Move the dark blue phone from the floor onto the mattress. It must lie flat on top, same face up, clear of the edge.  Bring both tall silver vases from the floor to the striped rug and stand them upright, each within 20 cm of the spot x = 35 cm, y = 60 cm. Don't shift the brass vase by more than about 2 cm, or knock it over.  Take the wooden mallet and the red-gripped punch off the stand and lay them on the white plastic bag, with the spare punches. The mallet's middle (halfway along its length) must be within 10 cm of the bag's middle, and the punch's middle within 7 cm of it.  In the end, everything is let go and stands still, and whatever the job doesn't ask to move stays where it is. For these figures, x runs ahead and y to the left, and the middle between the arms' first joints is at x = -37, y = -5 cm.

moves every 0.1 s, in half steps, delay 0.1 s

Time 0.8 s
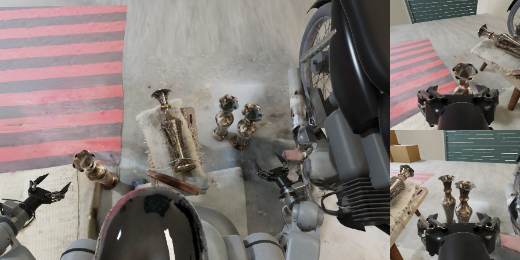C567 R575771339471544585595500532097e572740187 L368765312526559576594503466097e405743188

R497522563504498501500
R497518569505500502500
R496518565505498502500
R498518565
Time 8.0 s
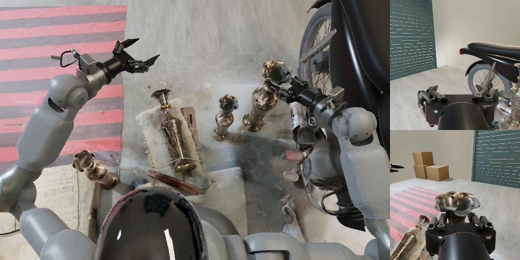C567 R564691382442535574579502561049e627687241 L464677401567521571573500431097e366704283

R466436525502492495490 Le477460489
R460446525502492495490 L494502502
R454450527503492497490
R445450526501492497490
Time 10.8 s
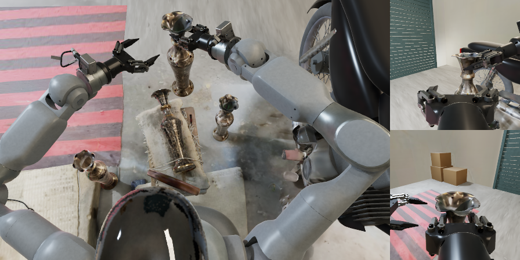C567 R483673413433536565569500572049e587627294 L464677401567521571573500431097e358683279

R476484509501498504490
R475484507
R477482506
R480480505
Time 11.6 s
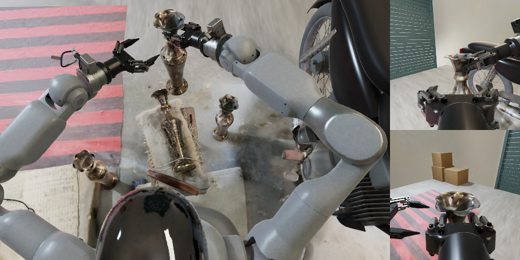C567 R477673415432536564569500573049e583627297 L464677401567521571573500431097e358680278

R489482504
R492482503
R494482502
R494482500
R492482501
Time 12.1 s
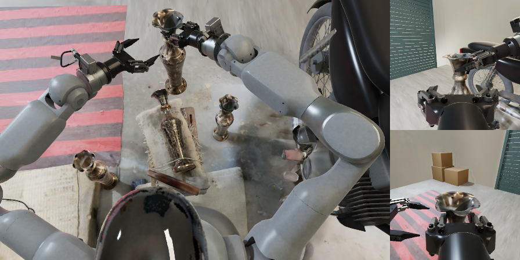C567 R476672416432536564569500573049e582627298 L464677401567522571573500432097e358679278

R494486502
R496488501
R496488501
R496488501
R496488501 L517508513
R496488501 L536516523
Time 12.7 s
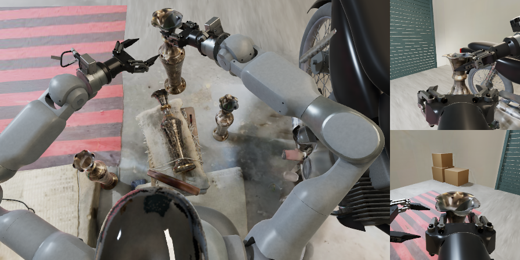C567 R475672416432536564569500573049e582627298 L464677402567521571573500432097e358679279

R496488501 L546524528
R498490501 L543526531
R498494501 L537522533
R500496500 L535520532
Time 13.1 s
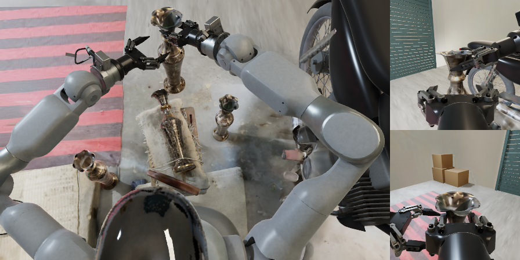C567 R475671416432535564569500573049e582627298 L473680407567521571573500431097e363680287

R500496500 L526518531
R500496500 L525516529
R500496500 L523514530
R500496500 L523512528
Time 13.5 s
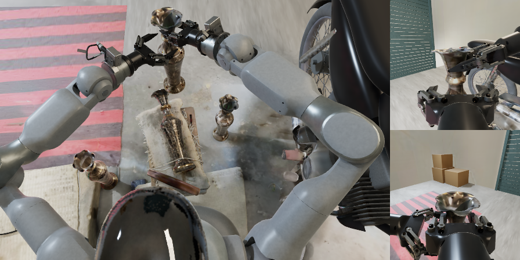C567 R475671416432535564569500573049e582627298 L479683413567521571573500431097e368681293

L510510517499500498460
L503506508499500498460
L499506503500500500460
L500504500500500500460
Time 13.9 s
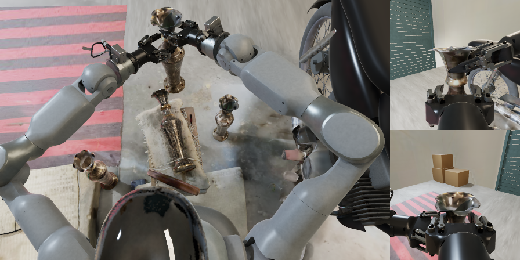C567 R475671416432535564569500573049e582627298 L481684416567521571573499431061e370681295

L500504500500500500460
L501504502500500500460
L501504502500500500460
L500506500498500501460
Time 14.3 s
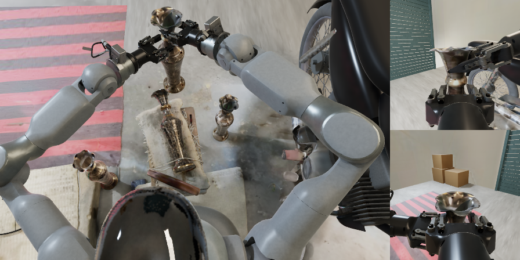C567 R475671416432535564569500573049e582627298 L481684416567520571573500431050e370682295

R500498500500500500540 L500506500
R500500500500500500540 L500506500
R500504500499500498540
R501514497497500499524 L501496502
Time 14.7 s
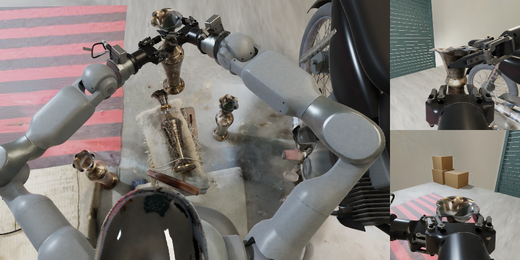C567 R475668416431533565569500573079e582626297 L481685415567522571573499431050e370682295

R501520497497500497510 L501490502
R501524497 L503490501
R501528497 L503490501
R501528497 L503490501
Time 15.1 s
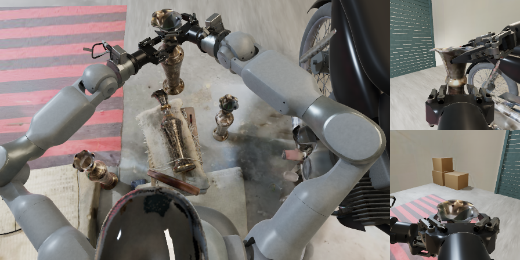C567 R475667416431532565569500573096e583626296 L481686416567522571573499432050e370682295

R501528497 L502490499
R520518478 L502490499
R539508461 L502490499
R553496453 L502488499
R555502453 L502488499
R558520454 L484482503502492499490
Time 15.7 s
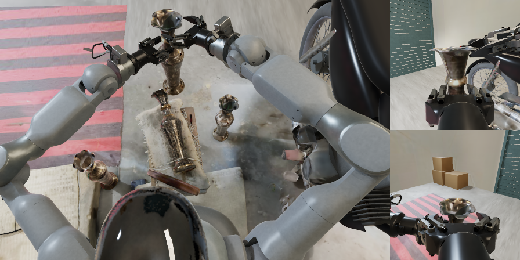C567 R482664410432533565569499573096e589625290 L481686416567522571573499432050e370682295

R562532459 L469476507502482499490
R561554470 L450468507504472499490
R556564478 L444466505504470499490
R552574484e541540485 L443472501502470499490
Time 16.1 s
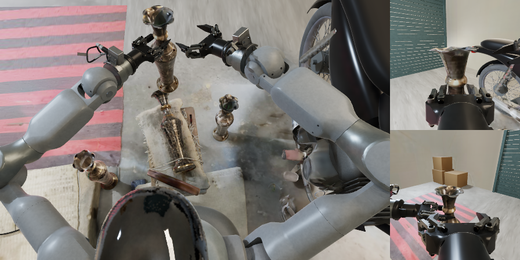C567 R493667403432533565569499573096e599628283 L472683418555522581583499444050e369682294

R550574486496502499500e540542486 L441478502502470499490
R548576487 L439480501502472499490
R546576486 L437484501502472499490
R548580485496502499500 L436490499504472501490
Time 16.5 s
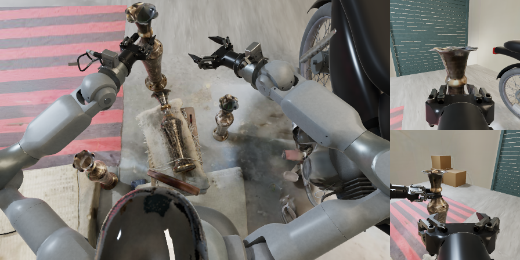C567 R503678401432533566569499572096e606635279 L459681419535523591593499464050e366682291

R548580485 L437494497504474499490
R548580485495502498500 L439498496502476499490
R546580486495502498500 L437498495502478499490
R543580485 L434504494502480499490
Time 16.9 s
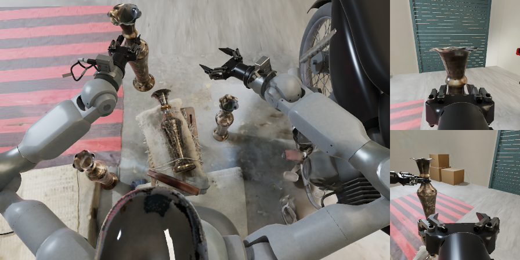C567 R512689400433533567570498571096e611641276 L445682419517522596599500483050e365683289

R543582485494502500500 L434508494503480501490
R543580485494502500500e523542488 L436512493503482501490
R541582483e521542488 L440516492502484499490e489524481
R540578486496502499500 L437522491502484499490e488526477
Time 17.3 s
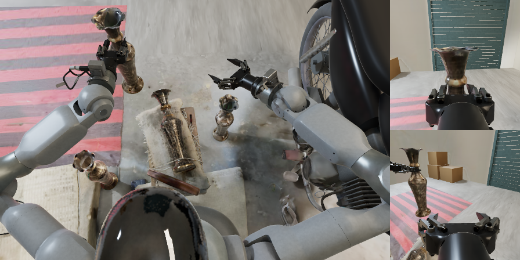C567 R521702398434533567571499570096e615647274 L431686417503522597600500497050e362684285

R538580487 L439520490503486501490
R537582485 L440520487503488501490
R538584487496502499500 L440524487503488501490
R538584487 L442532487503490501490
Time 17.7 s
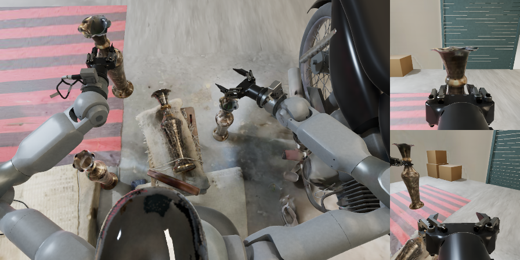C567 R528714396434533568572499570096e618653272 L419692415493522597600499507050e359688280

R535588485 L444534486503492501490
R535586485495504498500 L444534486501492502490e485518465
R533586486495504498500 L446534485501492502490e488518466
R529586485 L448530485502494499490
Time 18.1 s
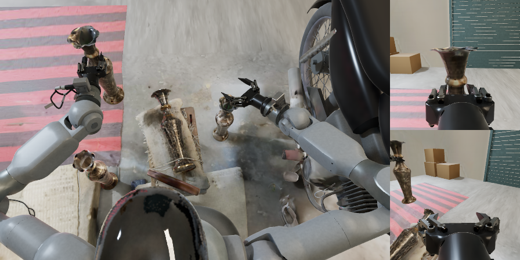C567 R535727395436533569573499569096e619657273 L407701412486522597599500514050e356690273

R531588485 L447528487503494501490
R529588485e502530512 L447530487503494501490
R524588485496502499500e499532515 L446536485503494501490
R523582488 L444536486501494502490
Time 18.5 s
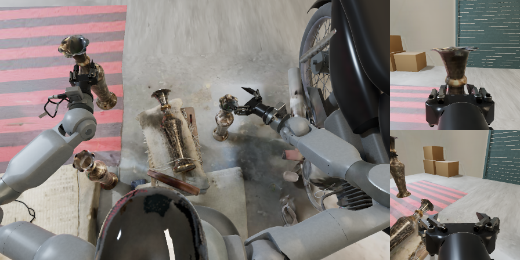C567 R540741394436533569573499568096e619662275 L396709409482522596598499518050e353691266

R523584488 L444536486501492502490
R519588487 L444534486503492501490e492510471
R518588485495502498500 L444536486501494502490e494510470
R518586485 L440534487501494502490
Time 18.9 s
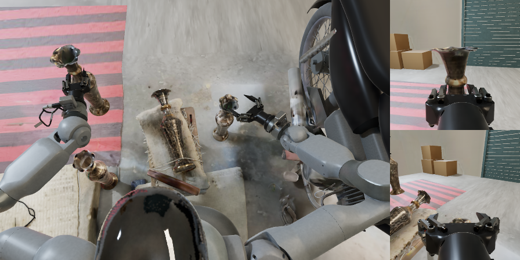C567 R545755393437532571574499567096e618667279 L385718405478522595597500523050e351691260

R518586485 L440528487503492501490
R518586485e493544517 L442532487503492501490
R518584485e494550513 L444536486501494502490
R519580489497502499500 L440538485501494502490
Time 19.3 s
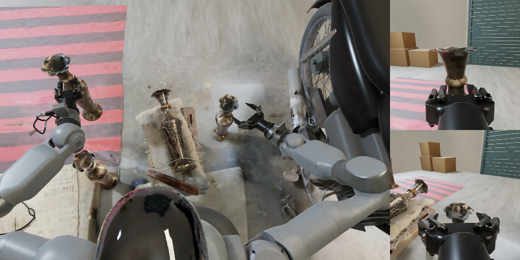C567 R549770391438533571575500566096e616673284 L374726403473522594596499528050e350691255

R517578490 L440534487503494501490
R506552487 L442536487501494502490
R499526490e502516495 L442536487501494502490
R495512491e507512489 L442534487501492502490
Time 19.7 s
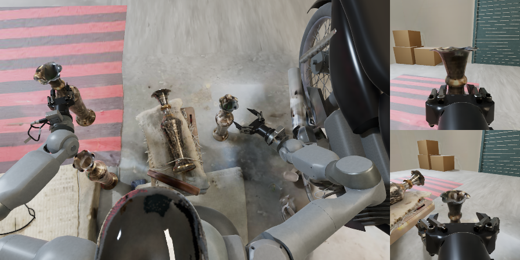C567 R552779391438533571576499565096e614680287 L363735400469522593595499532050e349691252

R501514491 L441536485501492504490
R500516489 L441536485501494502490
R500518487 L440536485501494502490e500512487
R500518487 L438534486503492501490e500514489
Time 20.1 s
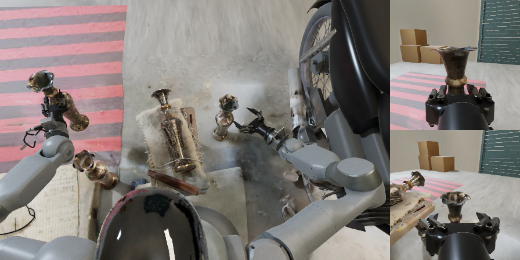C567 R552779391438533572576499565096e615681286 L352743396465522591593499536050e349691250

R500518487 L440534487503492501490
R500518487 L445532488501494502490
R499512490 L442538487501494502490
R498508494 L440540487501494502490
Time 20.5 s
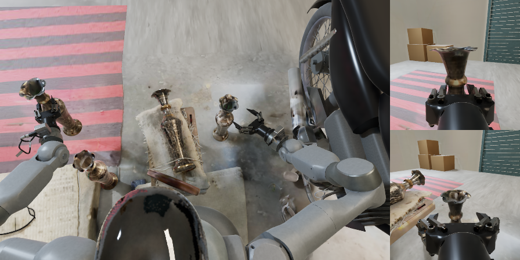C567 R552780390438534571576500566096e615681285 L341751393460522589591499541050e349693249

R499504496 L442538487501494502490
R499504496e506506492 L442540487501494502490
R499504496e506508492 L443542489501494502490
L445542488
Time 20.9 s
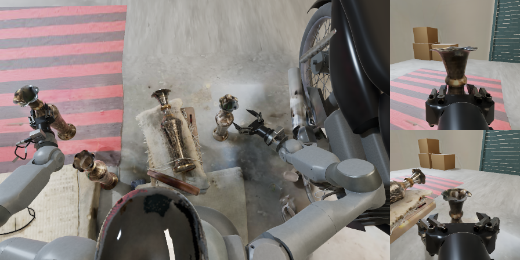C567 R552781390438534571575500566096e615682285 L330761391457522588590500544050e350696250

L445542488501494502490
L442544487501494502490e508532499
R499502496 L447544487e510534499
L443542489501496502490
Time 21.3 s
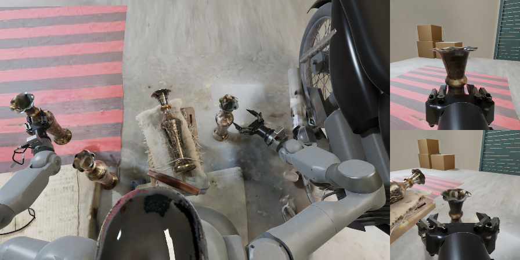C567 R552781390438534571575500566096e615682284 L321771388454522586588500547050e351701251

L440540492503494501490
L444542492
L444544490
L441544489
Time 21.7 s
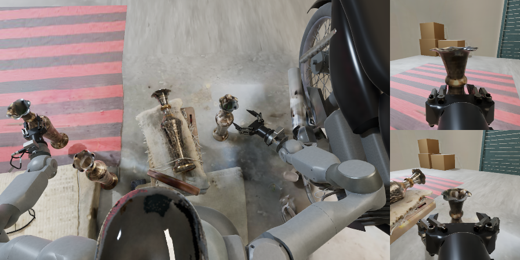C567 R552781390438534571575500566096e615682284 L312782386453522586588499548050e354707252

L443546489
L450540490e524546508
L459530491e524544506
L464524494501496502490
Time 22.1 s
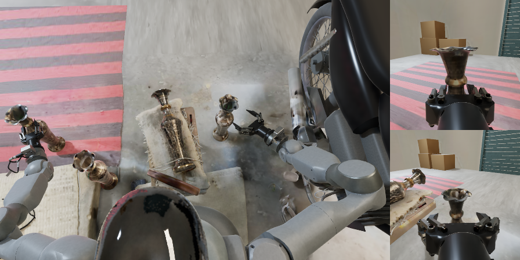C567 R552781390438534571575500566096e615682284 L304792385453522586588499548050e358715255

L475512496
L485508499
L490506501
L492508503
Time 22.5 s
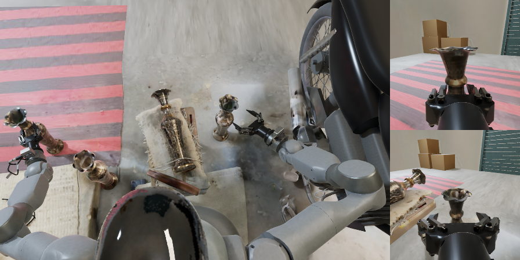C567 R552781390438534571575500566096e615682284 L300797384452522585587500549050e361720257

L490502501
L490498501
L492496503
L495498504
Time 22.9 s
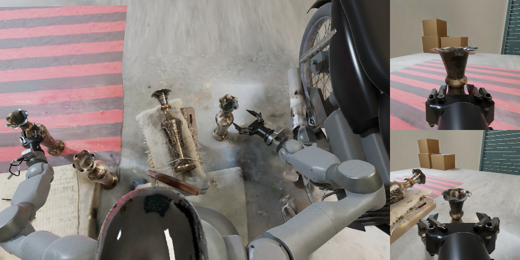C567 R552781390438534571575500566096e615682284 L300799384452522585587500549050e363722258

L495500504e511516500
L492500503e513518500
L493502498
L492500496
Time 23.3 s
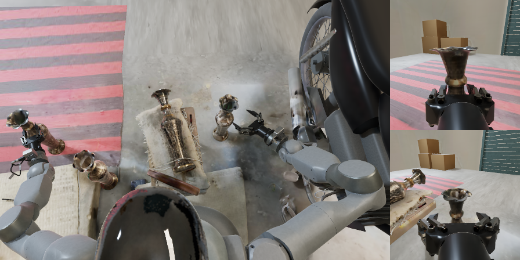C567 R552781390438534571575500566096e615682284 L300800385452521585587499549050e365725258

L495500498
L495500498
L495500498
L497500497
L497500497
L497500497
L497500497
L497500497
L495500498
R484508521 L495500498500500500540
R467516539 L497500497500500500540
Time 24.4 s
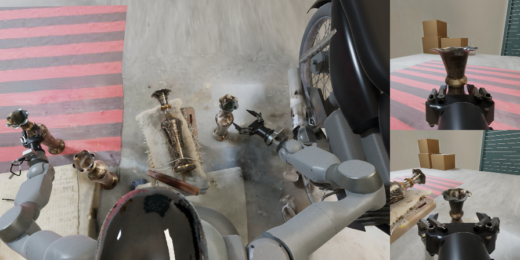C567 R552781390438534571576500565096e615682285 L300800385452521585587500549051e365725258

R455520546 L499502498500500500540
R458520543 L506506500500500500524
R465518538 L522502477499500498509
R468516537 L535498456
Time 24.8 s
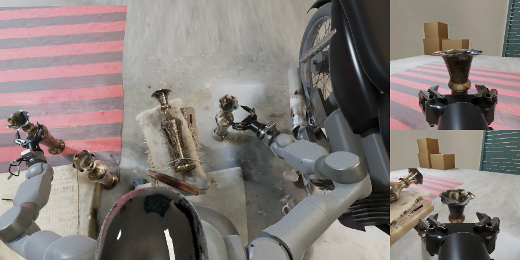C567 R545785398438534571576500566096e609686293 L298799383451520585586500550094e364724257

R470516534 L547496447
R469516532 L558496448
R479510518500500500460 L567494457497510497500e477472440
R492504507500500500460 L573492466497514497500e480472443
